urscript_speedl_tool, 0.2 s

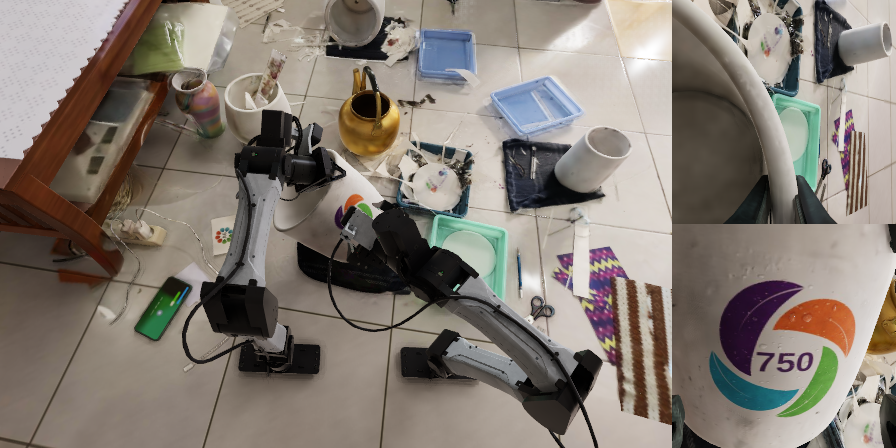R 51 697 369, -40 57 72, 53 -50 69, 98. L -5 656 479, 72 61 33, 67 -74 -10, 12. Camera 971, -1 88 47, 100 2 0

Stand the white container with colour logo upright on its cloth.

speedl(in_tool([-0.030, -0.059, 0.063, 0.05, -0.02, -0.05]), a=5) # right
rq_move(0) # right
speedl(in_tool([-0.018, -0.117, 0.025, 0.20, 0.02, -0.06]), a=5) # left
rq_move(255) # left
